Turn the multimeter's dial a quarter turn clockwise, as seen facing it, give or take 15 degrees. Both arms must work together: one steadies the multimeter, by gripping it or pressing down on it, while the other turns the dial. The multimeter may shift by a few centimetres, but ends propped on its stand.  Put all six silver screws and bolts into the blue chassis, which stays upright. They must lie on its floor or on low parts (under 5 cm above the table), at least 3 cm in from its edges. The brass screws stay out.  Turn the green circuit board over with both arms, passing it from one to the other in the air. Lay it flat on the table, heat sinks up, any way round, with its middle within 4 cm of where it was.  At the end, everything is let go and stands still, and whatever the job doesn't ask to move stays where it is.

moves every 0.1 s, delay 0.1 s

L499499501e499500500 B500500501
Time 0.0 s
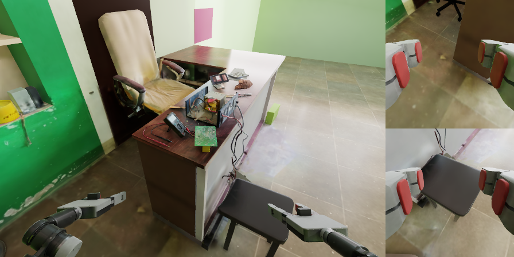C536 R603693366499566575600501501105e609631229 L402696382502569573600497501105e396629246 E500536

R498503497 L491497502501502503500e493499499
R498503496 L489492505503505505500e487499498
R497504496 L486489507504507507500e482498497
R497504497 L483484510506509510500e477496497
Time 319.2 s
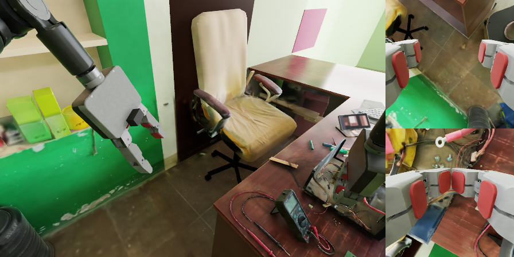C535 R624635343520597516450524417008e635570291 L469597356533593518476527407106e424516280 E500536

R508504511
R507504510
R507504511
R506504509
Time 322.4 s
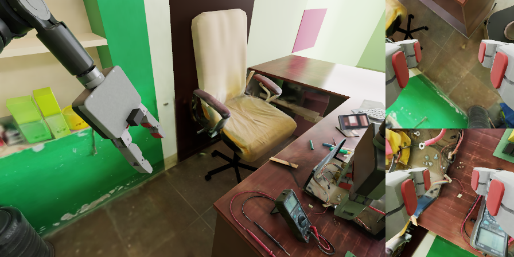C535 R614622332521597515449524417091e627567295 L469597356533593518476527407106e424516280 E500536

R496497499500499500507e504491499
Re507493498
hold
hold
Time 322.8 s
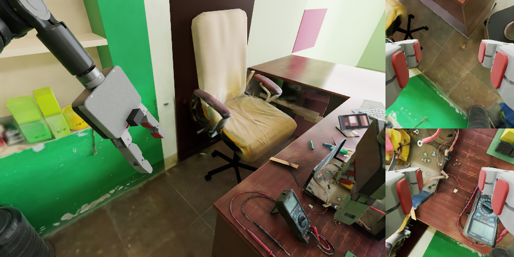C535 R612620330520597516450524417106e627564296 L469597356533593518476527407106e424516280 E500536

hold
hold
hold
R503505501499501502460
R506510503498501503460
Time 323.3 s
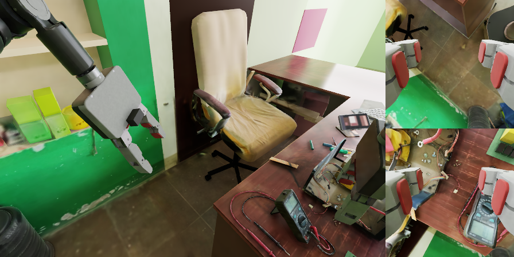C535 R612620330520597516450524417087e627564296 L469597356533593518476527407106e424516280 E500536

R508512503497501503460
R508512502497501504460e518498491
R509512502497501504496e518498491
R510511503498502503495
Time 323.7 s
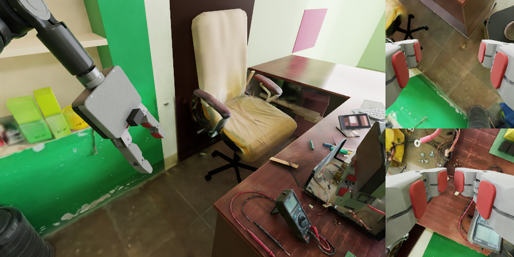C535 R615625332514598512448518416016e633565293 L469597356533593518476527407106e424516280 E500536

R508512502497501503500
R507510502497501503500
R505511501498501503500
R503513500498501503500
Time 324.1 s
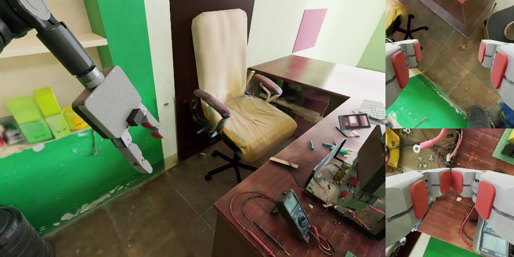C535 R618629333510599508446512416010e636566291 L469597356533593518476527407106e424516280 E500536

R503513500498501503500
R503511501498500503500
R503510500498501503500
R502509500498501503500
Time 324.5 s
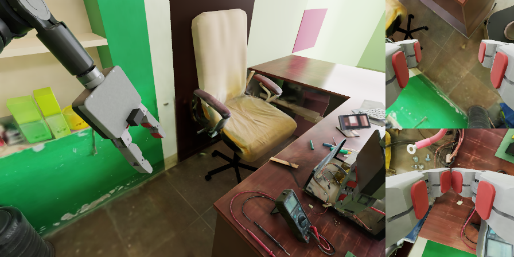C535 R619634333505600505445507417011e638569289 L469597356533593518476527407106e424516280 E500536

R502509500
R502508500498501501500
R502507500498500502500
R501506500
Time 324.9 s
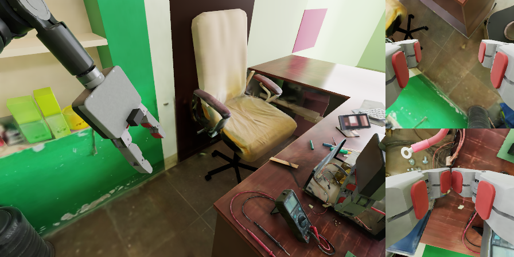C535 R620638333502600502444503417011e639570288 L469597356533593518476527407106e424516280 E500536

R501506501499501502500
R501505500
R501504500
R500504500
